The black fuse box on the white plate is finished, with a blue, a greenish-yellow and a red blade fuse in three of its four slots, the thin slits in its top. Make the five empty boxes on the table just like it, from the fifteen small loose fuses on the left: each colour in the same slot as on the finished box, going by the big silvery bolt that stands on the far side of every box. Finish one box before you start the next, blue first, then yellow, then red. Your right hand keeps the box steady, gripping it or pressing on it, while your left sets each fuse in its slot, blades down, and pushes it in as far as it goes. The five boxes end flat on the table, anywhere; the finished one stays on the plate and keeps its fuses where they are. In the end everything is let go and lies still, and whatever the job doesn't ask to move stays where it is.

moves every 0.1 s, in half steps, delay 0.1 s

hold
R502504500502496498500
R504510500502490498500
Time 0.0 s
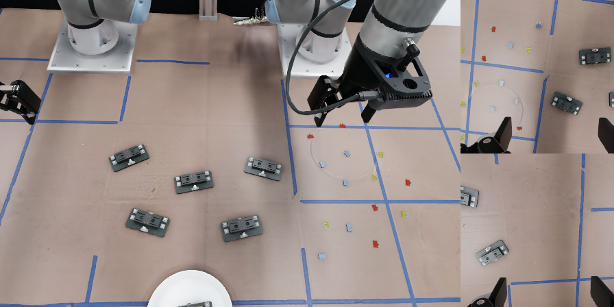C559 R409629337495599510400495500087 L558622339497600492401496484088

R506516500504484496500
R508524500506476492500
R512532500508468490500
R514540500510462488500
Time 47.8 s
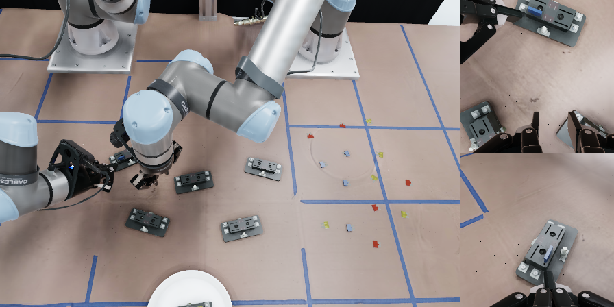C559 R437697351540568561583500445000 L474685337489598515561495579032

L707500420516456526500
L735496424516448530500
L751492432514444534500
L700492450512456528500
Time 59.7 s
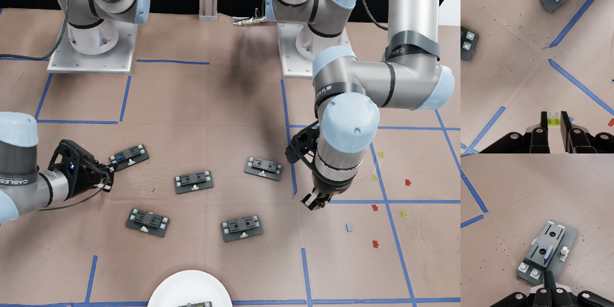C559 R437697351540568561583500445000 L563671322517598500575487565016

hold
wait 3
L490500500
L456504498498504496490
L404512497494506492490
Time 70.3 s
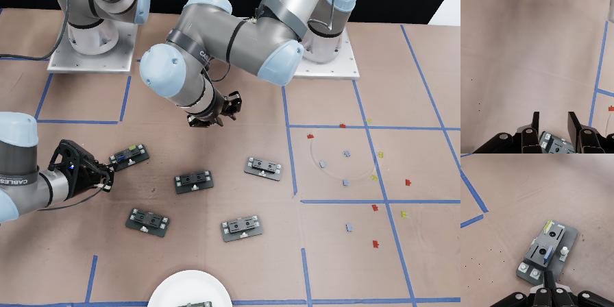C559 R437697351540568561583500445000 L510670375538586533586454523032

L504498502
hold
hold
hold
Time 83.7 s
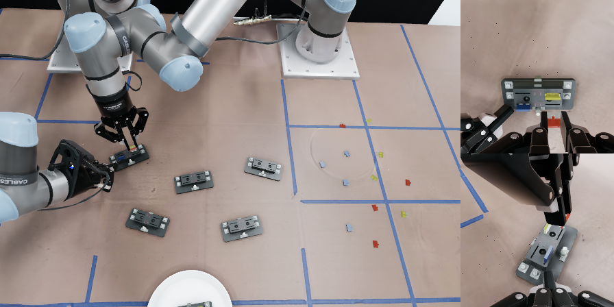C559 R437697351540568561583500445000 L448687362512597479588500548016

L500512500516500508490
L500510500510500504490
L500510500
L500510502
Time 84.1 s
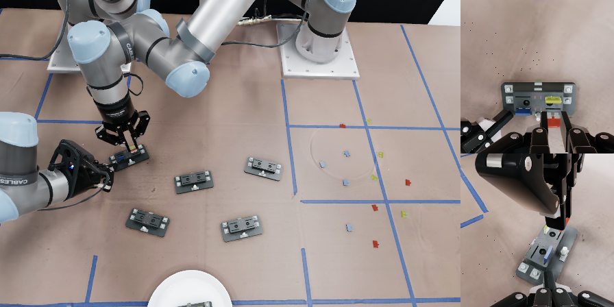C559 R437697351540568561583500445000 L448688362508599485588500548016

L500508502
L502508502
L502508500
L502508500
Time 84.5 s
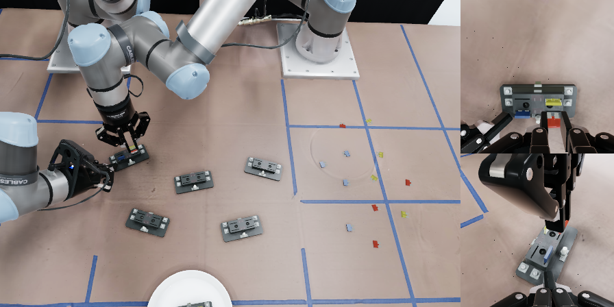C559 R437697351540568561583500445000 L448689362508599486588500548016

L502508500
L502508502
L502508502
L500508502
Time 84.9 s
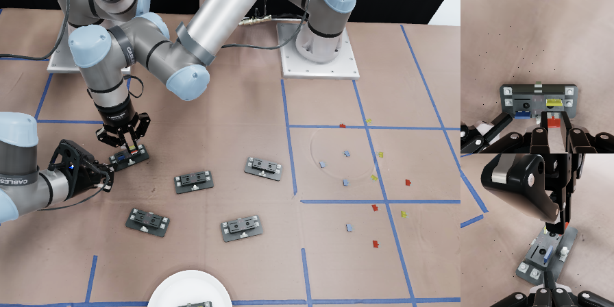C559 R437697351540568561583500445000 L448690361508599486588500548016

L500506502
L500506502
L500506502
L502504502
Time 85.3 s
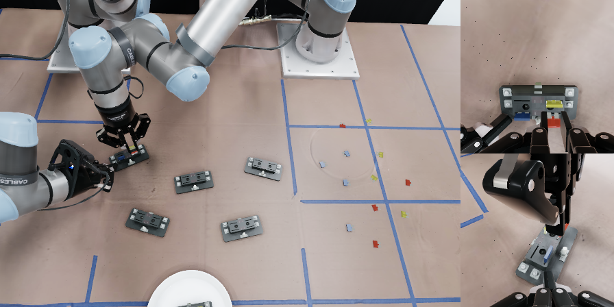C559 R437697351540568561583500445000 L448691361508599486588500548016

L502504502
L502506502
L502506502
L502506502
L500506502
L502504502
L500502502
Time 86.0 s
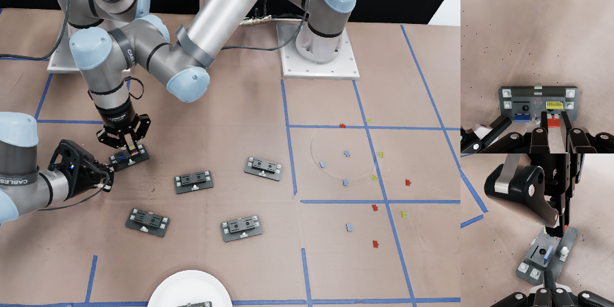C559 R437697351540568561583500445000 L448691361508599486588500548016

L502502502
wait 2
L502500502500500500514
L502500500500500500508
L500498500500500500508
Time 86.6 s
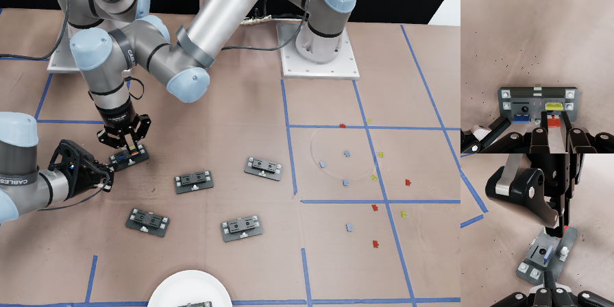C559 R437697351540568561583500445000 L448692362508599486588499548016

L500498500500500500508
L500498500500500500508
hold
hold
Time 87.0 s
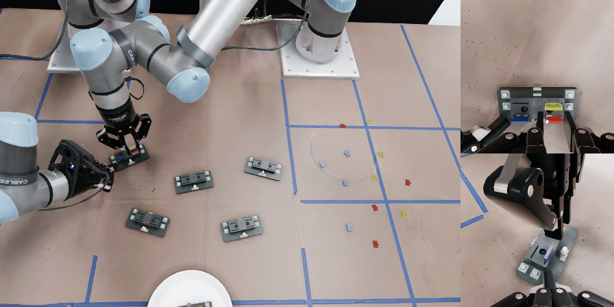C559 R437697351540568561583500445000 L448692362508599486588499548024

hold
L500488500498500500500
L502478498
L502478498494500498495
L502480496494500498495
L502488496494500498483
L502496496494500498483
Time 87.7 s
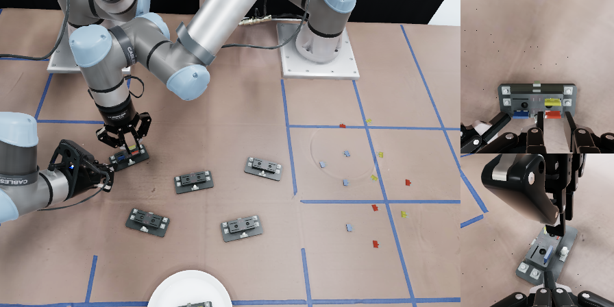C559 R437697351540568561583500445000 L448690361509598484588500548023

L502498496494500498485
L500502498496500498488
L500504500498500498493
L500506500
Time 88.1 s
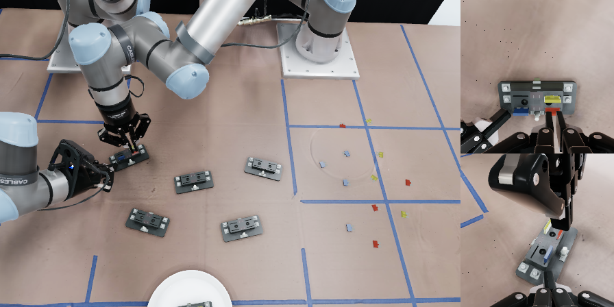C559 R437697351540568561583500445000 L449690361510598482588500548007

L500506500
L500508500
L500508500
L498508500
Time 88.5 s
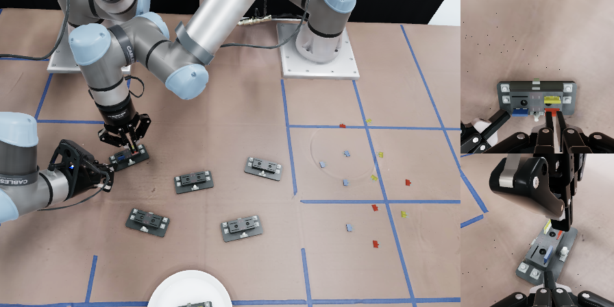C559 R437697351540568561583500445000 L449690361510598482588499548007

L498508500
L498508500
L498508500
L500508500
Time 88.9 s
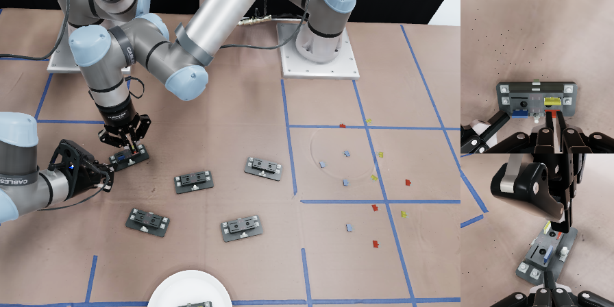C559 R437697351540568561583500445000 L449691361510598482588499548007

L500506500
L500506500
L500504500
L500504500
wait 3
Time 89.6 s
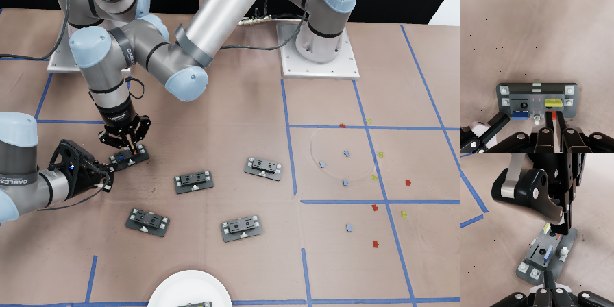C559 R437697351540568561583500445000 L449692361510598482588499548007

hold
L500488500498500500525
L500476502500500500525
L500468502500500500525
R500494500 L502464502510492500525
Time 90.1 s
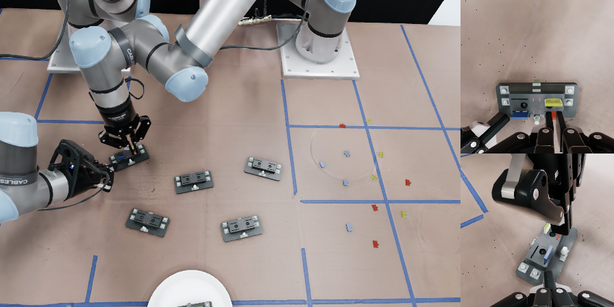C559 R437697351540568561583500445000 L449691361511598482588499548014

R500486500 L502464502520484502518
R492478502 L502472502522484502500
R486472504 L502478500520484502500
R478470502 L502484500516488502500
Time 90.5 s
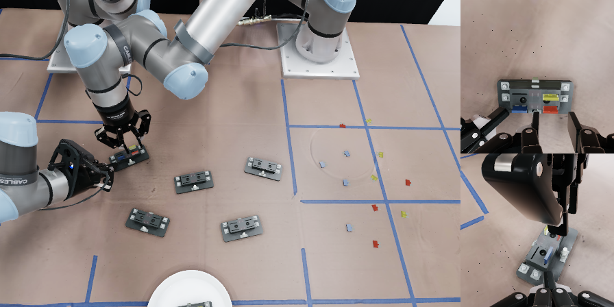C559 R437696352540568561583500445000 L449687361511599490585496552032

R476470502 L502490500512490502500
R476472502 L502492500510492502500
R476474502 L502494500508494502500
R478476504 L500494500506494500500
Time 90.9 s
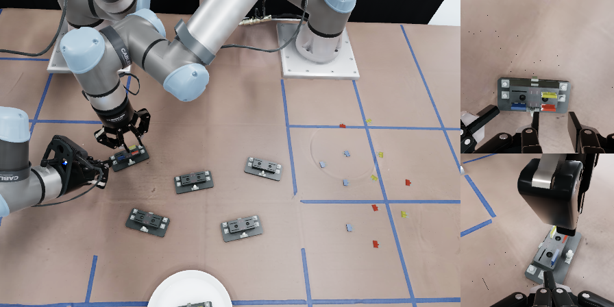C559 R434693352540568561583500445000 L449686361511599495583494555032

R480480504 L500496500506496500500
R482482502 L500496500504496500500
R484484502 L500496500504496500500
R486484502 L500496500
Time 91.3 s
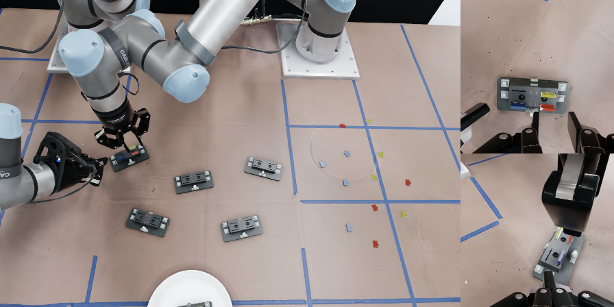C559 R432691352540568561583500445000 L449686361511599498582493557032

R486484502 L500496498504496502500
R488486502 L500496498
R488486502 L500496498
R490488502 L500496500504498500500
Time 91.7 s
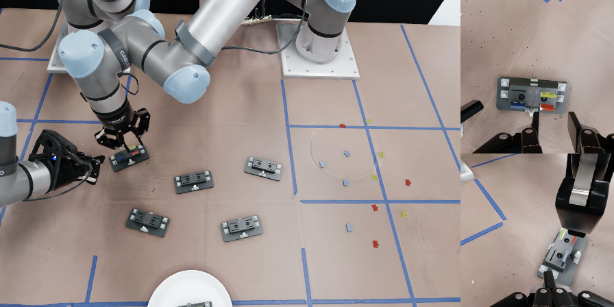C559 R430689353540568561583500445000 L450686361510599499581492558032

R492488500
R492490500
R492490500 L500498500502498500500
R492490500
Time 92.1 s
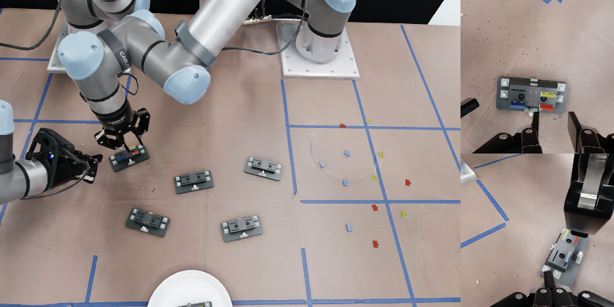C559 R429688353540568561583500445000 L450686361510599500581491558032

R492490500
R494492500
R496494500 L502498500504496502500
R498496500 L504496500508494502500
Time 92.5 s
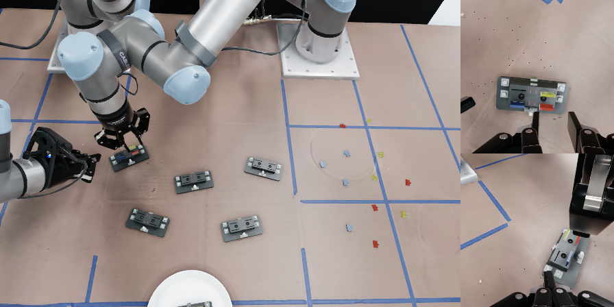C559 R429688353540568561583500445000 L450686361510599501581491559032

L504494500510490504500
L504494500512490504500
L504494502514488504500
L504494502514488504500
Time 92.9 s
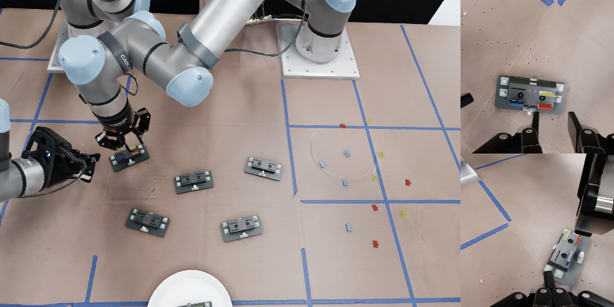C559 R428687353540568561583500445000 L450685362508599506578490561032

L504494502510492504500
L502496500506494502500
hold
hold
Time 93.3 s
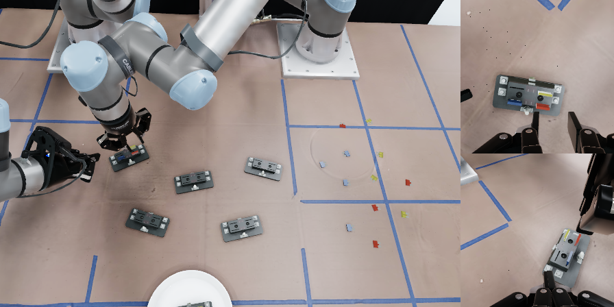C559 R428687353540568561584500445000 L450684362507599510576488564032

hold
L510500496502500500500
L536502484506496500500
L576504465510492502500
L628508447516486504500
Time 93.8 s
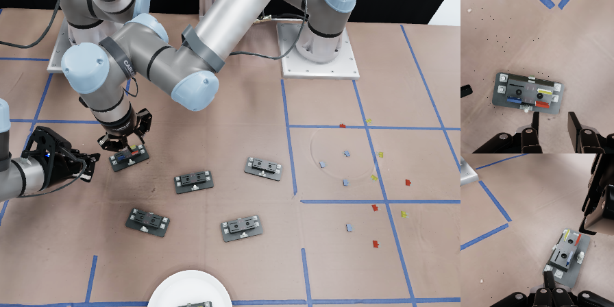C559 R428687353540568561584500445000 L453685360507599512575487564032

L683508434522480506500
L731508428528474510500
L693506444524478508500
L720504450526472512500
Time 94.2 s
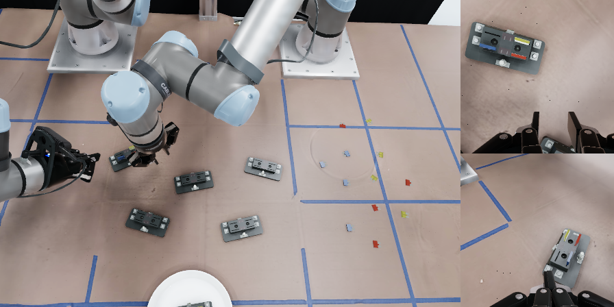C559 R428687353540568561584500445000 L475686352503598522570483569032

L748504462530468518500
L702502474524474516500
L734500486526468522500
L754498504528462528500
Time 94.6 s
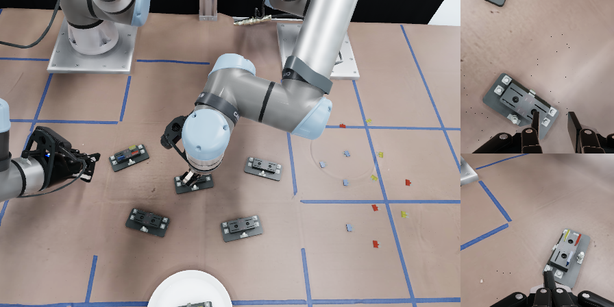C559 R428687353540568561584500445000 L501687347493594532562479575032

L706498510522468522500
L726496526522460528500
L734492544520454534500
L747488564518448542500
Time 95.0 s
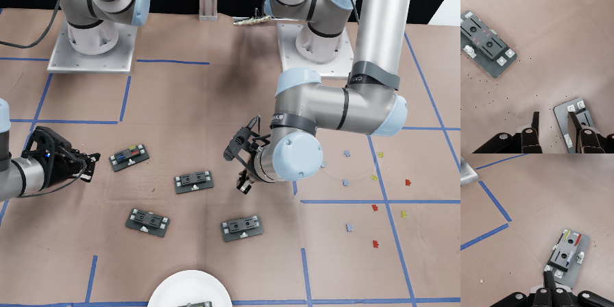C559 R428687353540568561584500445000 L528687349478589539552477582032

L693490558514456536500
L685488570510454538500
L671486578506450540500
L667482588502446544500
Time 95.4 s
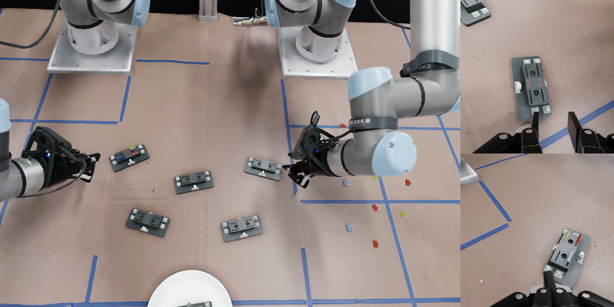C559 R428687353540568561584500445000 L554685356456581538539479590032

L655480591498442544500
L637480589496442542500
L613480581492446538500
L589482571490452532500
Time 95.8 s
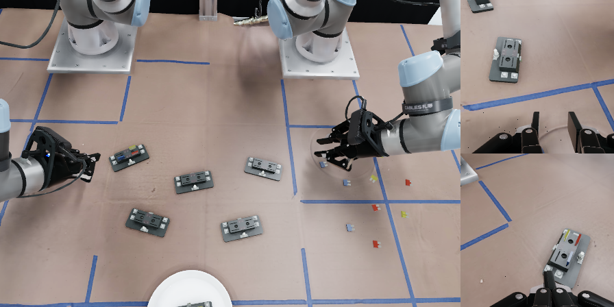C559 R428687353540568561584500445000 L572683366435572525519484597032

L567486557490462526500
L546488540492472518500
L528492526494482512500
L514496516496490506500
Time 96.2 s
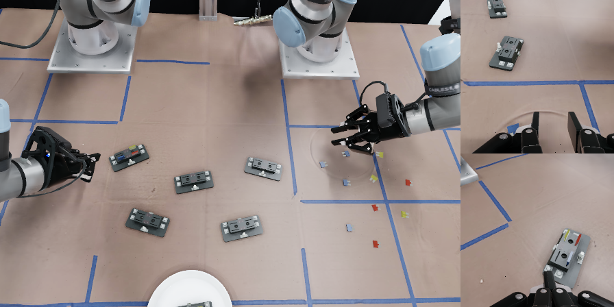C559 R428687353540568561584500445000 L580682373425565511506489599032

L506498508498494504500
L502498504
hold
hold
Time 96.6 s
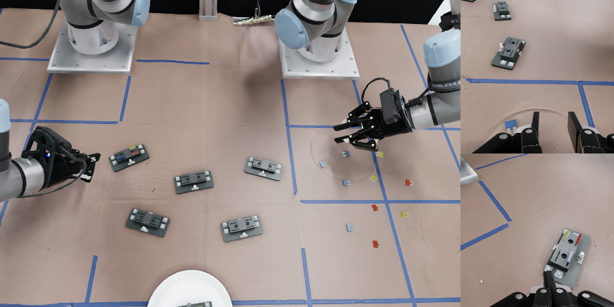C559 R428687353540568561584500445000 L581681373423564509503490599032

hold
L516518496496490506500
L554552482488462520500
L594584473478436530500
L606590471474428534500
L588572479478442526500
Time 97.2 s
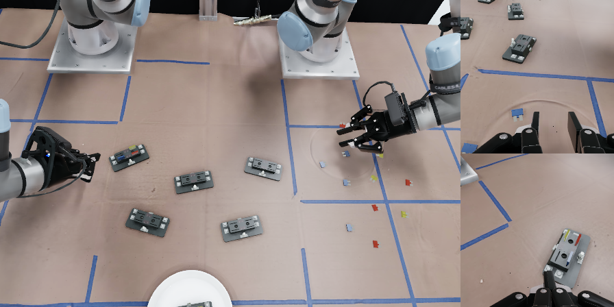C559 R428687353540568561584500445000 L588688371418557492487495599032

L560546487486462516500
L534526494492478508500
L516512498496490504500
L506506500
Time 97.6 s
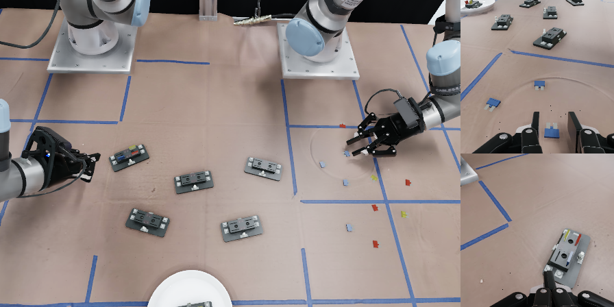C559 R428687353540568561584500445000 L595693370417550476472500596032

L502504500
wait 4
R500488500
R500476500
R500476500
